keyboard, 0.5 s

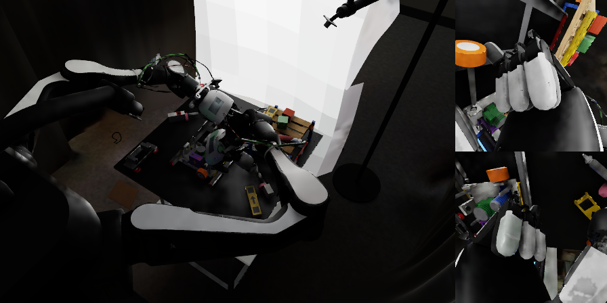R 32 834 631, 31 89 -33, 82 -42 -38, 79, tips 33 122 72, 35 19 80, 23 74 6, 39 72 -7, 54 70 -19. L -26 867 856, -7 100 -7, 83 2 -56, 32, tips 36 -102 74, 36 -44 77, 19 -74 13, 34 -73 -1, 49 -73 -14. Camera 899, 0 77 64, 100 0 0

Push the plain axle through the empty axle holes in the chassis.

R> z6 L> a8 s9 x32
